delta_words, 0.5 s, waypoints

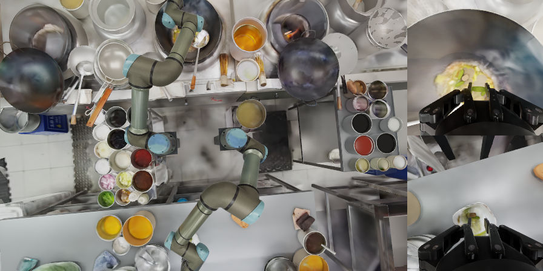R -54 1215 -655, 0 100 1, 98 0 -20, 36. L -126 1239 822, -1 100 10, -9 -10 99, 37. Camera 1349, 3 100 4, 100 -3 0

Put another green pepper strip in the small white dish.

R right 24 up 47 away 16 ccw 9 open 1 L left 17 up 60 near 21 ccw 8 tipright 1 close 1
